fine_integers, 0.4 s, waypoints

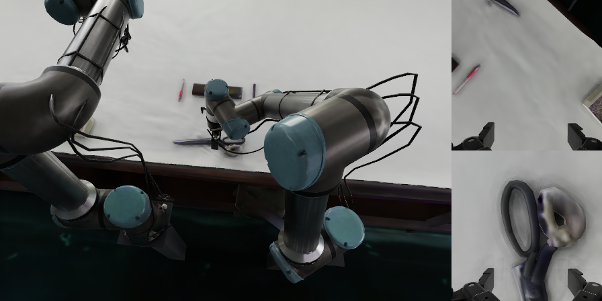R 358 88 20, 0 0 -100, -100 3 0, 88. L 510 470 281, -1 0 -100, -67 74 1, 87. Camera -184 24 954, 47 2 -88, 9 -100 2
35827,8841,2038,21830,-22589,-23,8760,50983,46989,28057,11224,-29281,-58,8723

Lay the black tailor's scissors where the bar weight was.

35938,8949,5781,21855,-22625,-10,8747,50989,46985,28054,11233,-29272,-59,8757
